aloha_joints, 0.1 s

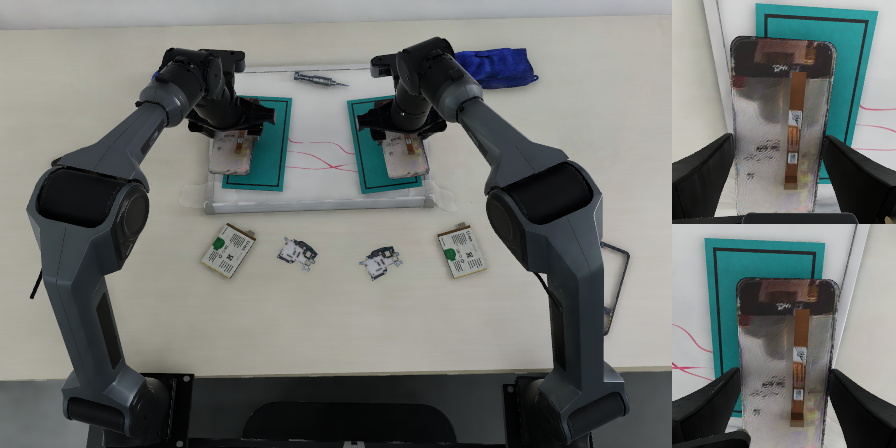R joints 24 133 -108 0 64 13, 444 -103 57, 9 2 -100, 16 -99 -1, 72. L joints -13 126 -94 -2 57 -13, 447 189 58, 8 -2 -100, -8 -100 1, 72. Camera -2 1 847, 33 1 -94, 1 -100 -1
[-0.229, 2.206, -1.645, -0.028, 0.989, -0.222, 0.72, 0.425, 2.319, -1.877, -0.002, 1.113, 0.230, 0.72]

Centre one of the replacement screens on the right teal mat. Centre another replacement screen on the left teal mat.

[-0.260, 2.224, -1.681, -0.013, 0.980, -0.268, 0.60, 0.445, 2.360, -1.965, -0.015, 1.153, 0.271, 0.60]
